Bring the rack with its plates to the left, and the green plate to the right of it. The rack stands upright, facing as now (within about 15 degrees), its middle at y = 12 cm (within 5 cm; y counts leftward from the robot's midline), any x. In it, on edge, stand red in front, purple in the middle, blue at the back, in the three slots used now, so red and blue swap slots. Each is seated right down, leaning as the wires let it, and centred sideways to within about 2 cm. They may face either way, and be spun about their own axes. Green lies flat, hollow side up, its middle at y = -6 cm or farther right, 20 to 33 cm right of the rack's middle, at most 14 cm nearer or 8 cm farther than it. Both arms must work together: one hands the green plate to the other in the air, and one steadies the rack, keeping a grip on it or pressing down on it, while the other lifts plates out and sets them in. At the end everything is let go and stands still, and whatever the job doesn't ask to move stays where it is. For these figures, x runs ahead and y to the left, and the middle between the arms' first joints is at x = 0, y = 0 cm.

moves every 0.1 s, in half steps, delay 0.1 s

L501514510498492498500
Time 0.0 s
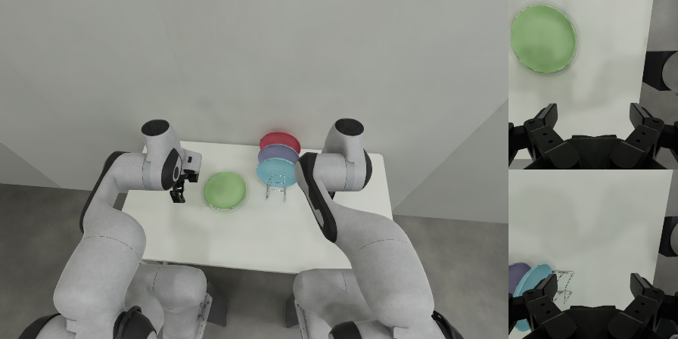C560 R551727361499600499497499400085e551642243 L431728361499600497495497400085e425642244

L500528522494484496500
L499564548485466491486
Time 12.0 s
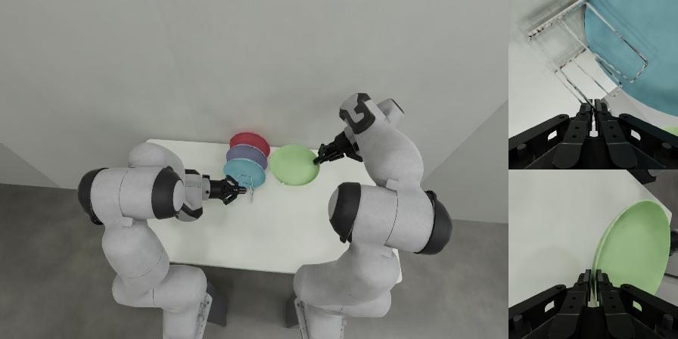C560 R551739395437577488424436486006e558637300 L478775383587545519515439578003e427642316

L426494497500498500497
L450494498
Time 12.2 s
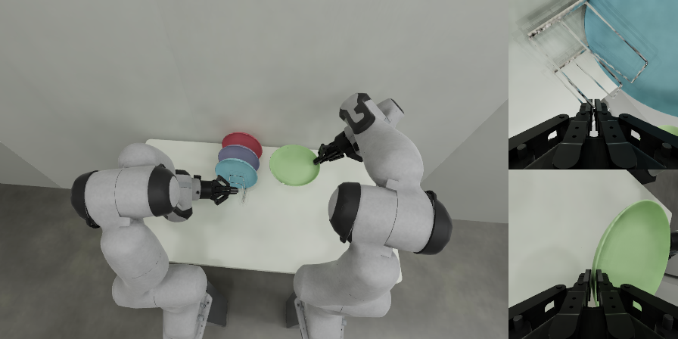C560 R551739395437577488424436486006e558637300 L469775383587545519515439578003e425642316

L468494496
L490494497
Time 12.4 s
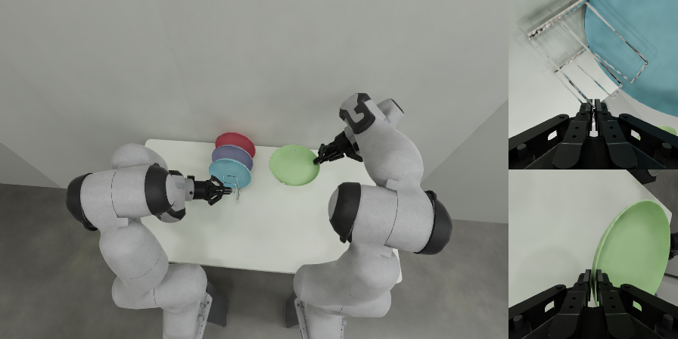C560 R551739395437577488424436486006e558637300 L464775383587545520514439578003e423642316

L496494498
L500494500
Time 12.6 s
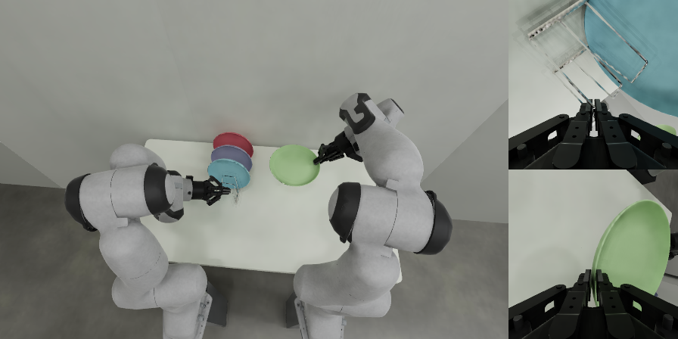C560 R551739395437577488424436486006e558637300 L463775383587545520514439578003e423642315

L500494500
L500494500
L500494500
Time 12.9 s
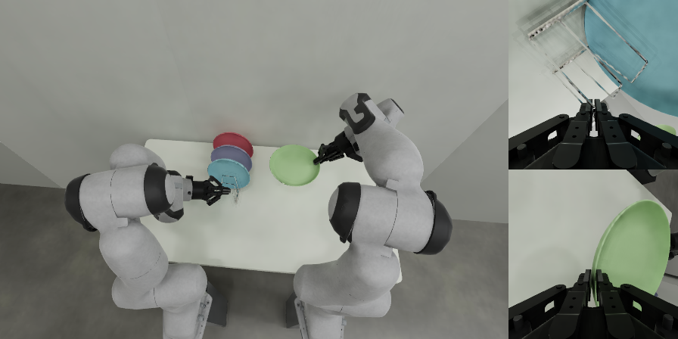C560 R551739395437577488424436486006e558637300 L463775383587545520514439578003e423642315

L502496500
hold
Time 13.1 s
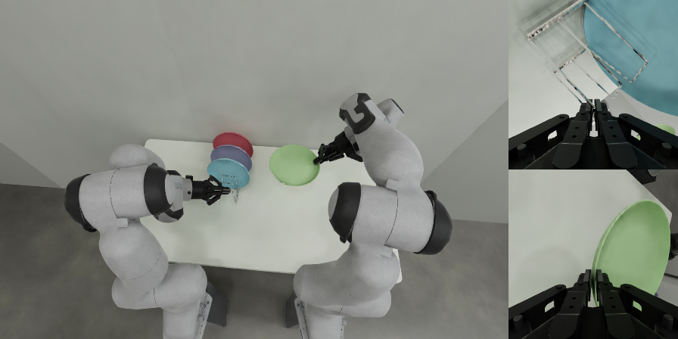C560 R551739395437577488424436486006e558637300 L463775383587545520514439578003e423642315

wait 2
R500518500 L502504498
R498536500502500502494 L502510496
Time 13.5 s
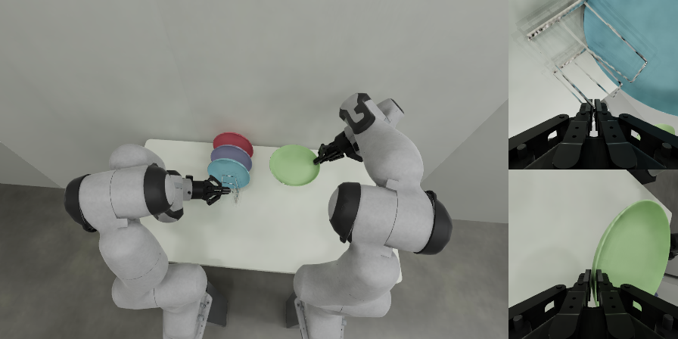C560 R551739395437577488424436486006e558638301 L463775383587545520514439578003e423642315

R498584500 L500514494
R494614500504502500494 L500514496
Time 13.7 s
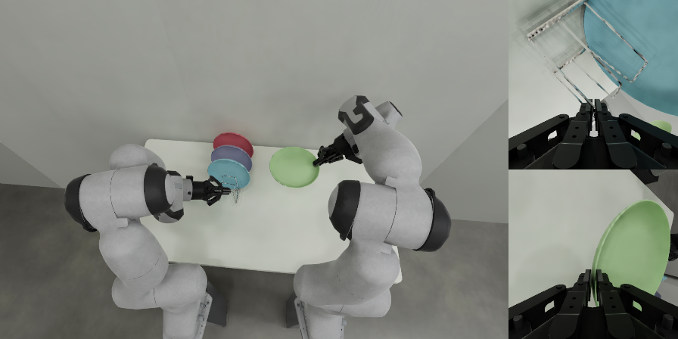C560 R551745395437577488425436486006e558638303 L463775382587545520514439578003e423642315

R494636500506500498494 L500510498
R492632503506500498494 L500508498
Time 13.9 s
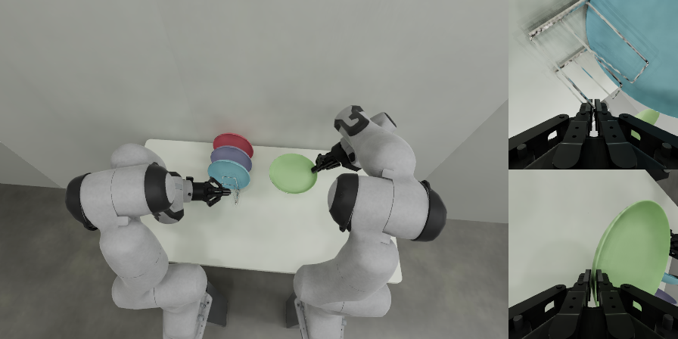C560 R551758395437577489424436485006e559641309 L463776382587545520514439578003e423642316

R494630502506502498494 L500508498
R494634504506502498494 L500506500
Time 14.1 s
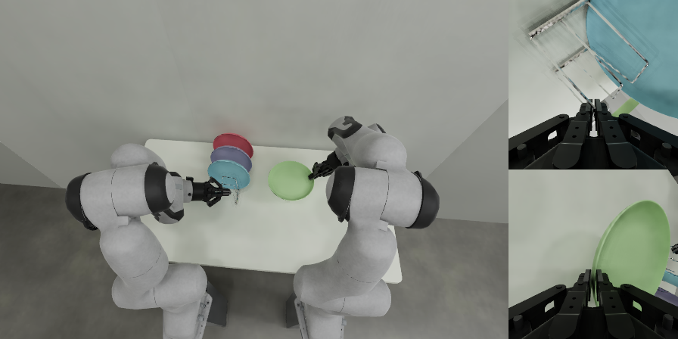C560 R550772395438578490424437484006e560644316 L463776382587545520514438578003e423642316

R494612502 L500504500
R496586504 L500504500
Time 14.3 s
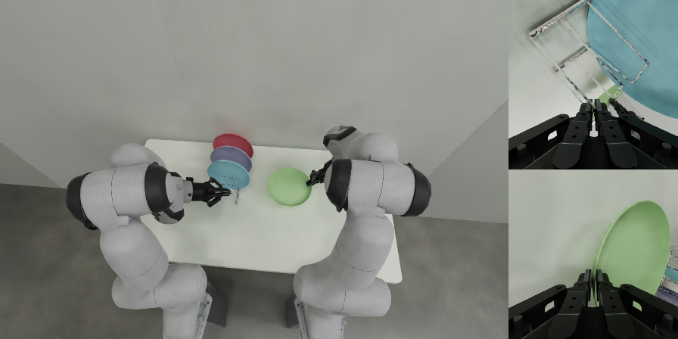C560 R550786394439579491423438484006e561649323 L463777382587545520514438578003e423643316

R500542506 L500504500
R500520504 L500504500
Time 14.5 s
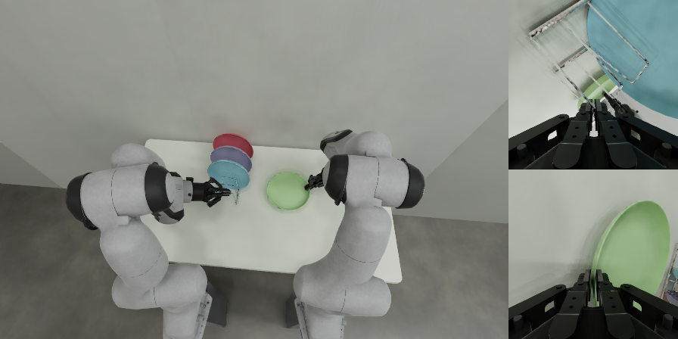C560 R550794395439579491423439484006e561652329 L463777382587545520514438578003e423643316

R498502502502500502514 L500504500
R496498502502500502512 L500504500
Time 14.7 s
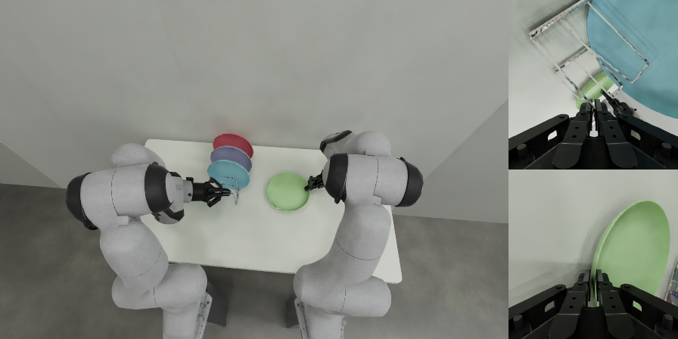C560 R550795395439579491423439483007e562654330 L463777382587545520514439578003e422643317

R498500500500500500512
R498500498
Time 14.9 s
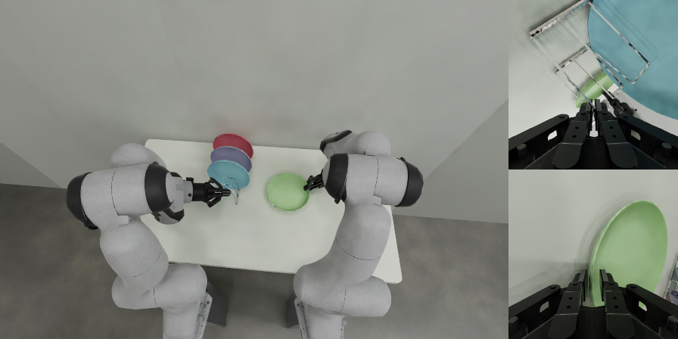C560 R550795395439579491423438483017e562654330 L463777382587545520514439578003e422643317

hold
hold
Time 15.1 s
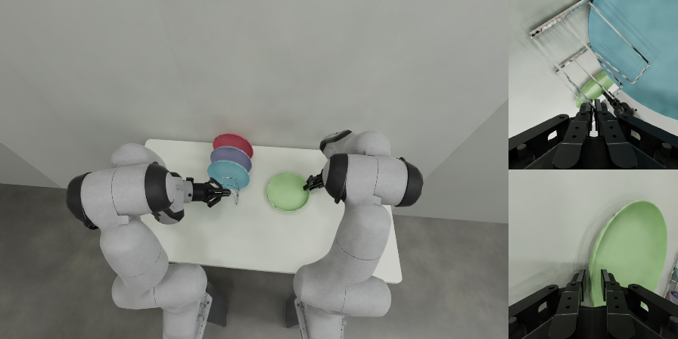C560 R550795395439579491423438483019e562653330 L463777382587545520514439578003e422643317

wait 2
R514476501
R530450504502498500500
R500410504515484487500
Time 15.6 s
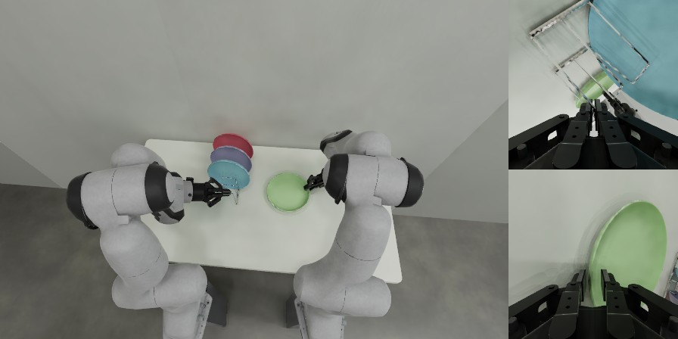C560 R551793395439579491423439483019e562652328 L463777382587545520514439578003e423643317

R460392503526472474500
R420386500531468464500
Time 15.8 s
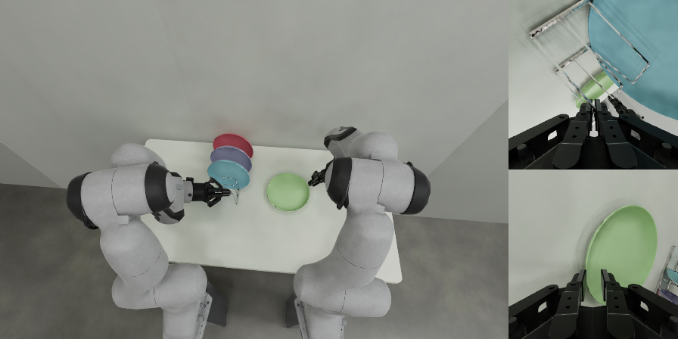C560 R552783397444583493421445472019e560647320 L463777382587545520514439578003e423643317

R424390498531468464500
R438402499532468466500
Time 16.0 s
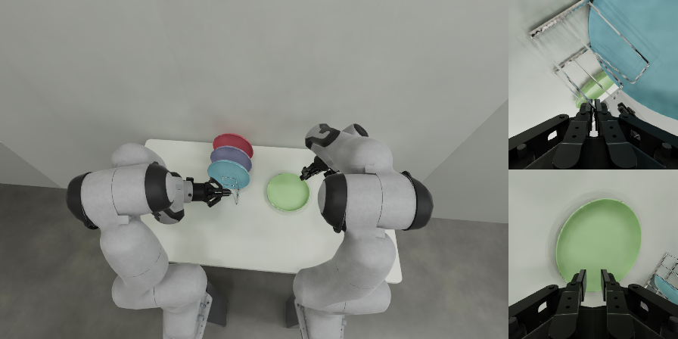C560 R542770397457590498420460456019e554640307 L463777382587545520514439578003e423643317

R430404499532468466500
R408420501531468464500
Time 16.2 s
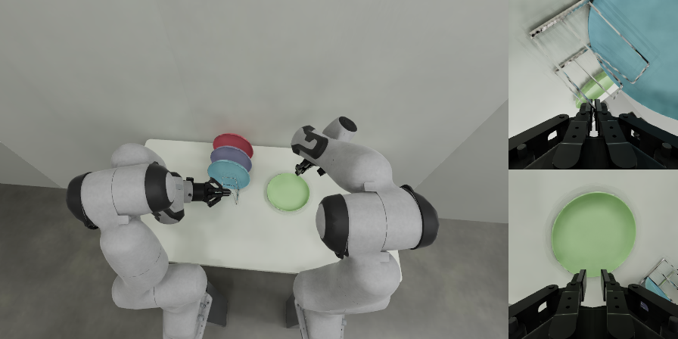C560 R535759397469595504422477441019e551636295 L463777382587545520514439578003e423643317

R398434501531466464500
R388460506532468466500
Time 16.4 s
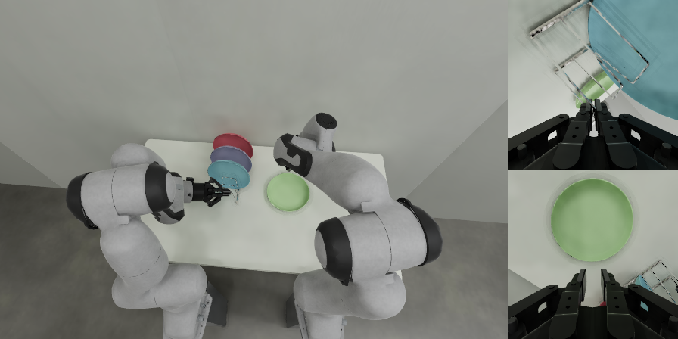C560 R524750398480597513429495430019e549635287 L463777382587545520514439578003e423643317

R382474509532470468500
R376494507530470468500
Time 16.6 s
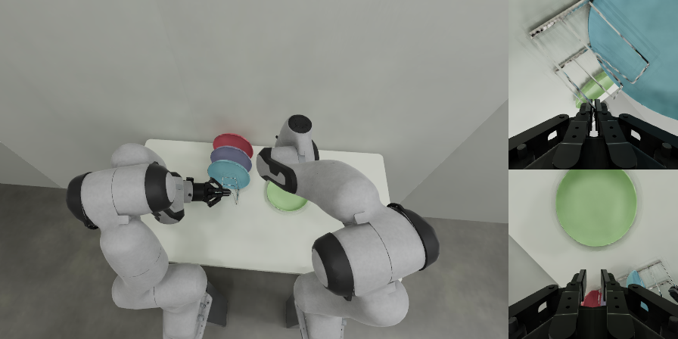C560 R512746398490597523439512422019e546634283 L463777382587545520514439578003e423643317

R376504509528472470500
R377510517526474472500
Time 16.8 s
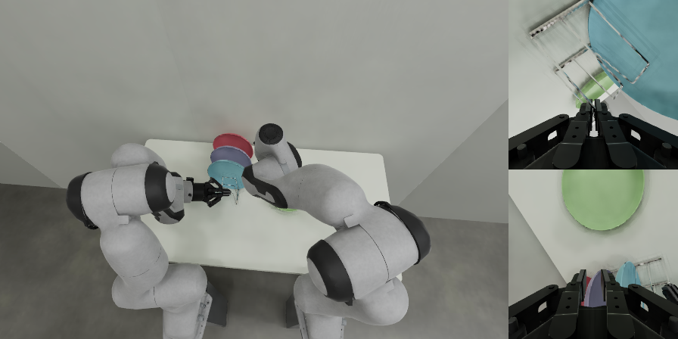C560 R498745398498595533451527417019e544635284 L463777382587545520514439578003e423643317

R375510519526476472500
R379510517526478472500
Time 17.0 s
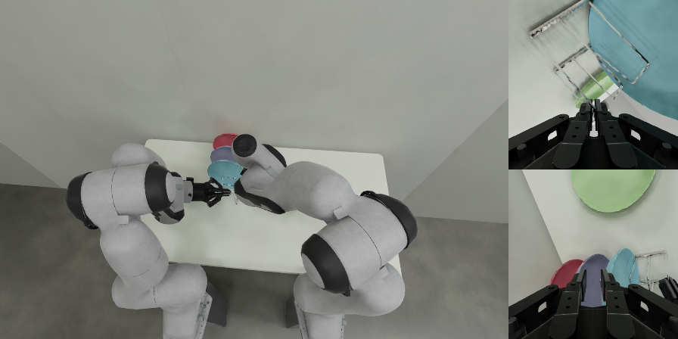C560 R485746399503591542464540416019e541636290 L463777382587545520514439578003e423643317

R383510515526478474500
R419506512517484483500
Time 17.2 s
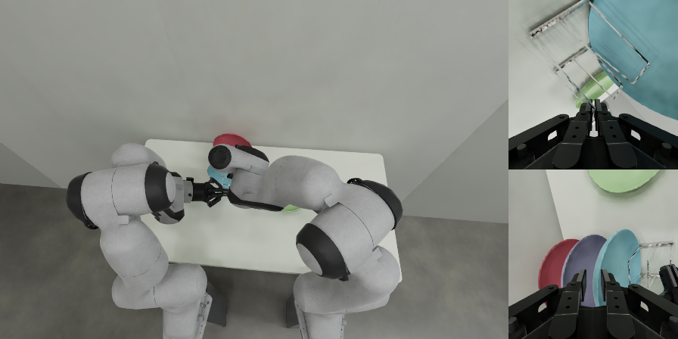C560 R472747400508586551476551417019e538637297 L463777382587545520514439578003e423643317

R451504510511490489500
R487500509504496496500
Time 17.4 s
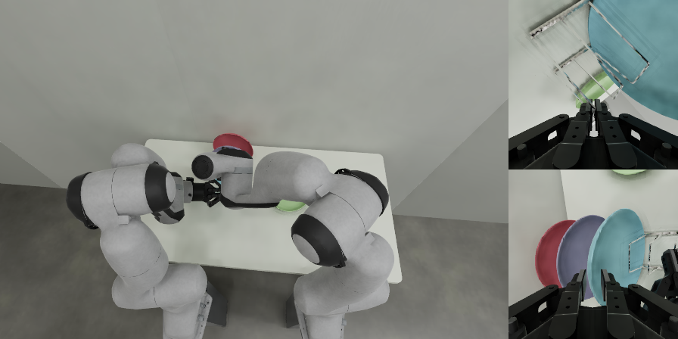C560 R463748401510582556484557419019e536639302 L463777382587545520514439578003e423643317

R496502504
hold
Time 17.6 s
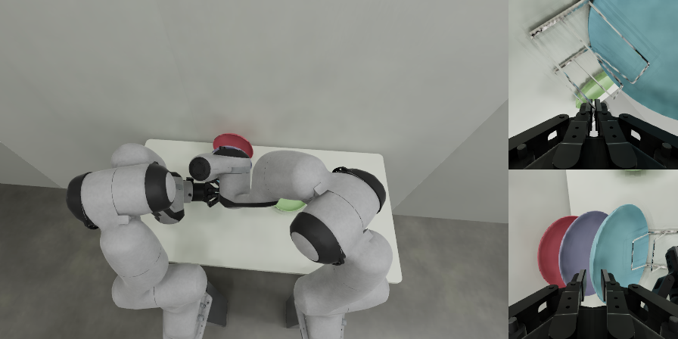C560 R462748402510581557485558420019e536640303 L463777382587545520514439578003e423643317

hold
hold
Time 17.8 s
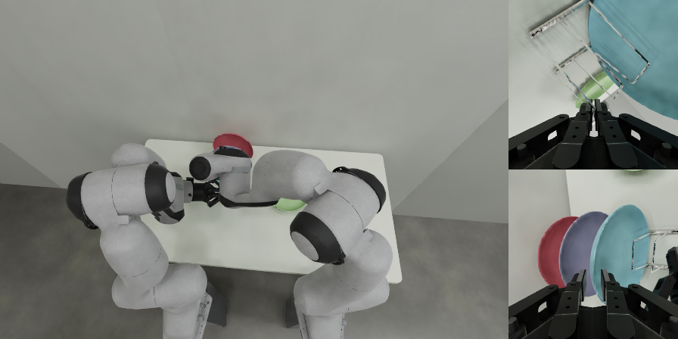C560 R462748402510582557485558420019e536640303 L463777382587545520514439578003e423643317

hold
R503514514
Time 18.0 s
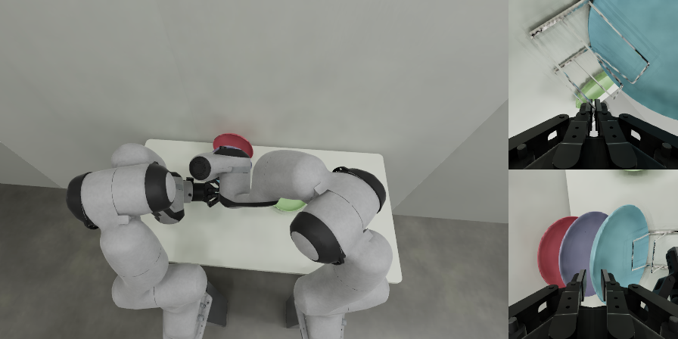C560 R462748402510582557485558420019e536640303 L463777382587545520514439578003e423643317

R504526526498504498500
R502536534
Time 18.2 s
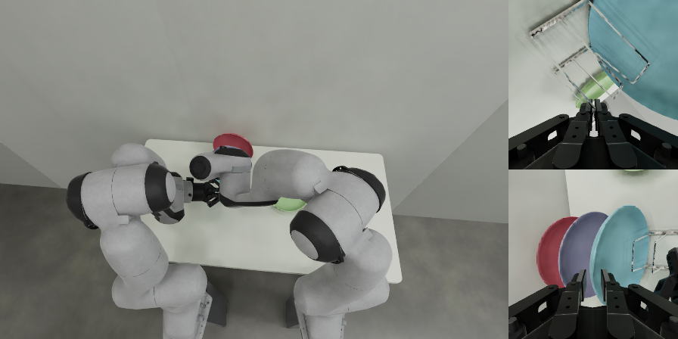C560 R463749403510582556485557419019e536640305 L463777382587545520514439578003e423643317

R500534530
R501524518
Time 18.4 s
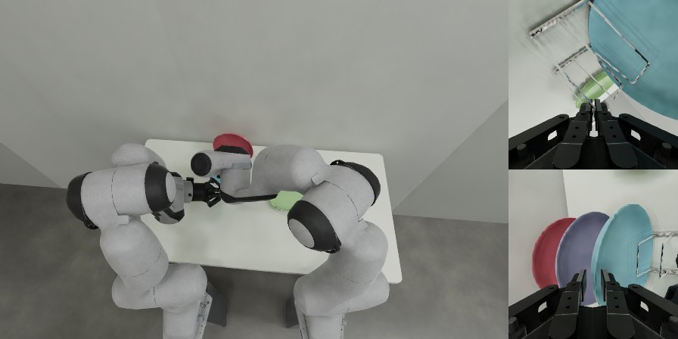C560 R463753406512583555484556419019e535642310 L463777382587545520514439578003e423643317

R503518512
R499508508502498502481
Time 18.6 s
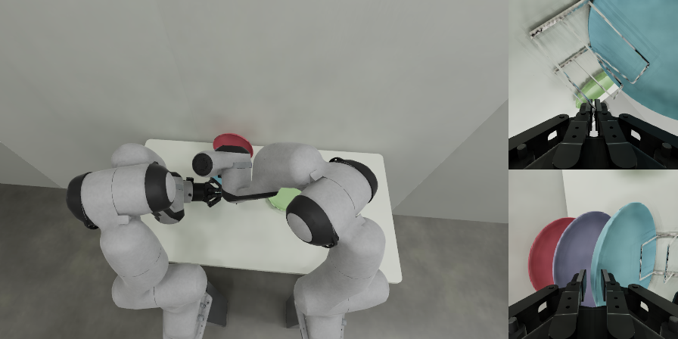C560 R464756408512582555484557419019e535643312 L463777382587545520514439578003e423643317

R498504506502498502481
R498500502502500500485
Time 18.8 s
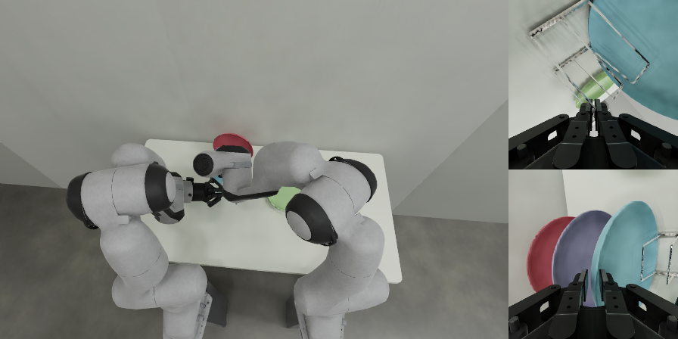C560 R463756409511582556485557419012e535644313 L463777382587545520514439578003e423643317

R500500500500500500492
R500472504502500500492
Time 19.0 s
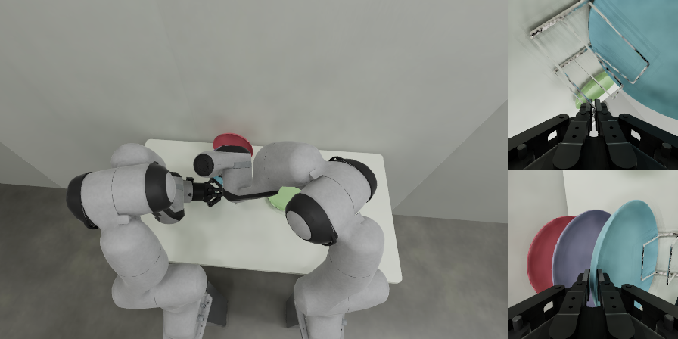C560 R463756409511582556485557419008e535644313 L463777382587545520514439578003e423643317

R500446506506500500492
R503414510508500499492
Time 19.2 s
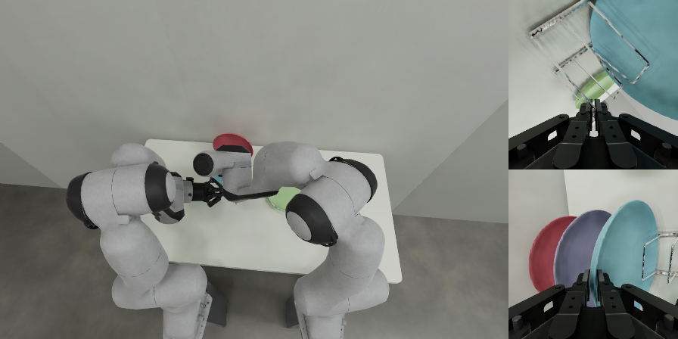C560 R463754409511581557485558420008e535643312 L463777382587545520514439578003e423643317

R503408508508500499492
R505410510506500500492
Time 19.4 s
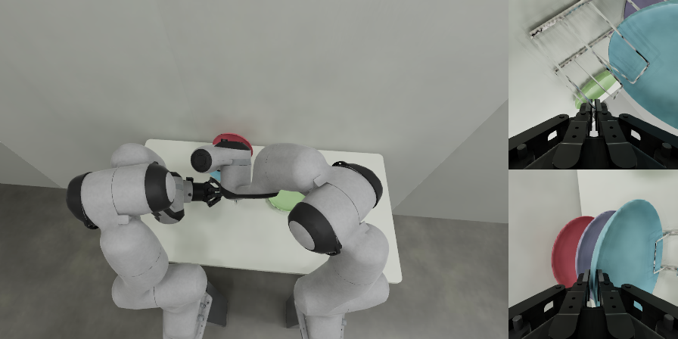C560 R463744411511579560485561422008e536641307 L463777382587545520514439578003e422643317

R503410514506500498493
R500422504
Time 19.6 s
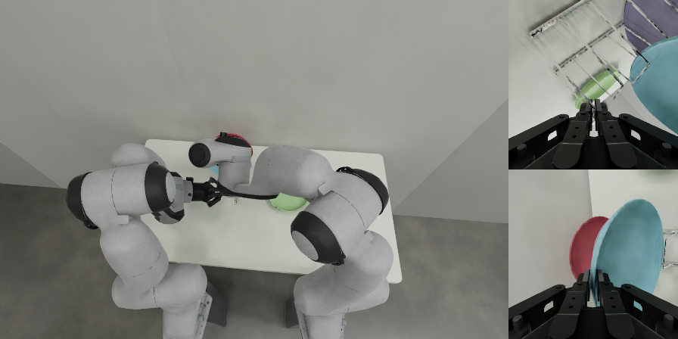C560 R464734412511578562485563424008e537639302 L463777382587545520514439578003e422643317

R498434496
R494468466496500500493
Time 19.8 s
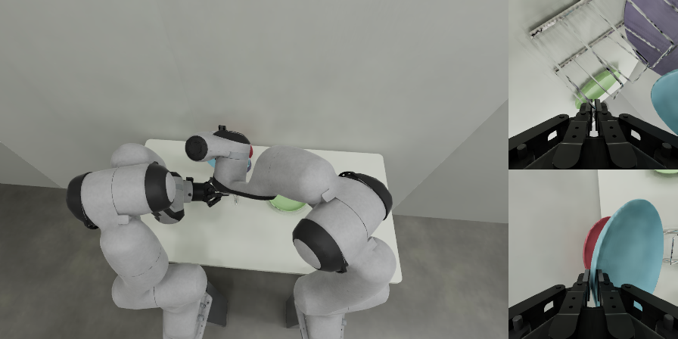C560 R463726412512577563485564424008e537638298 L463777382587545520514439578003e422643317

R488488445494500500493
R491504457
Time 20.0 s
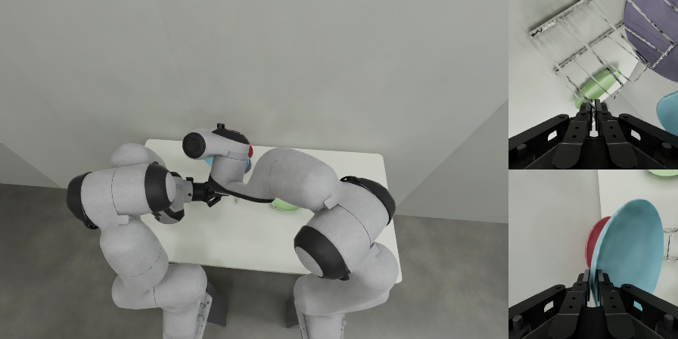C560 R462723409511578561485562423008e537637295 L463777382587545520514439578003e422643317

R499498486
R507498510
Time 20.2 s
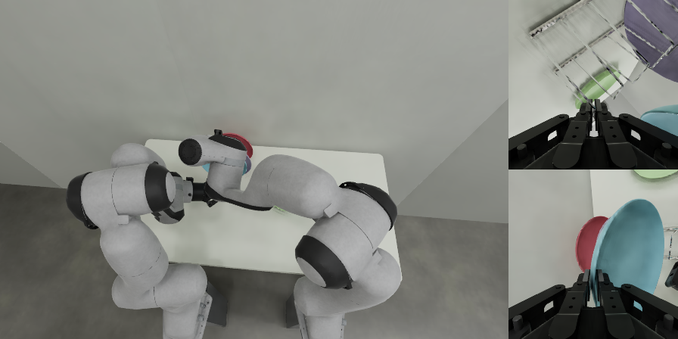C560 R461724404511579560485561422008e537636292 L463777382587545520514439578003e422643317

R502502504
hold
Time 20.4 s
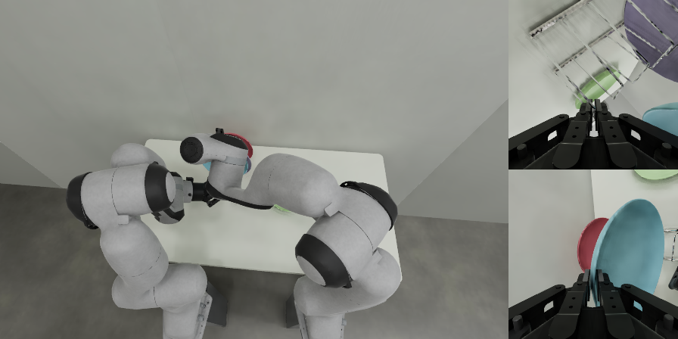C560 R462724405512579560485561422008e537636292 L463777382587545520514439578003e422643317

hold
hold
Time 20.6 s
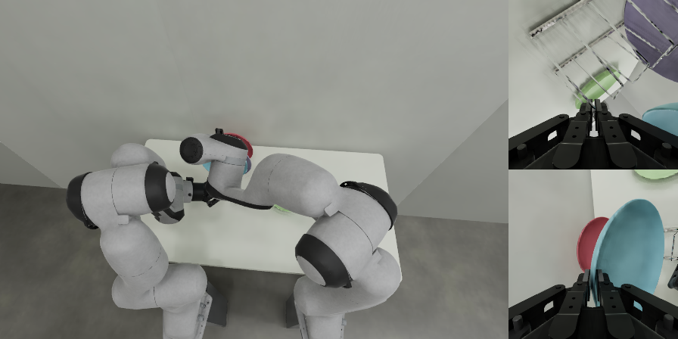C560 R462724405511579560485561422008e537637292 L463777382587545520514439578003e422643317

hold
R500520498504502500493
R500540494508504497493
R495570486506502498493
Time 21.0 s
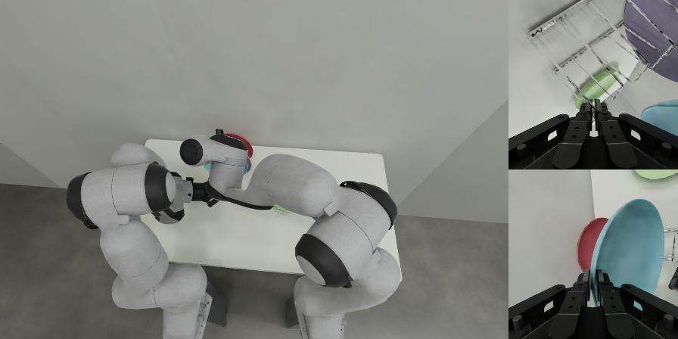C560 R462726405512578561485563424008e537637293 L463777382587545520514439578003e422643317

R493582484
R497586486
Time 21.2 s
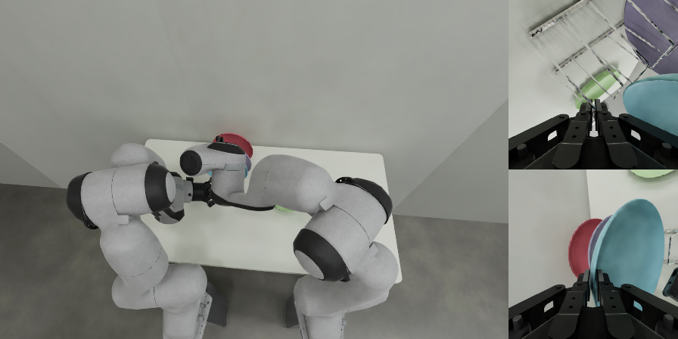C560 R462734403514577562485564424008e536638296 L463777382587545520514439578003e422643317

R499588488
R497576492
